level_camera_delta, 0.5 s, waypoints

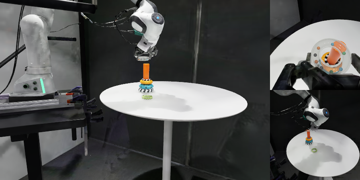R 52 111 1355, -18 63 75, 97 -2 25, 83. Camera 345, 0 23 97, 100 0 0

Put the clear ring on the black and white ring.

R523514542498502502460
